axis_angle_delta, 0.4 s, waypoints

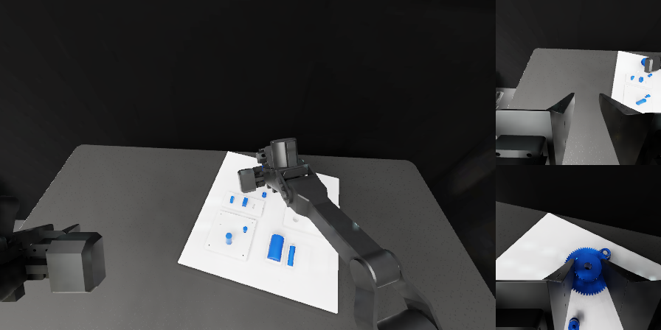R 636 -73 51, 72 19 -67, 26 -96 0, 30. L 356 257 270, 76 2 -65, 1 -100 -1, 32. Camera 234 16 581, 62 -6 -78, -2 -100 6

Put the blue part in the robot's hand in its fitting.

right position: 0.0 0.0 -0.7; rotation: -0.09 0.58 -0.81 0.1; gripper: 2.3
left position: 0.0 0.0 0.0; gripper: 3.2
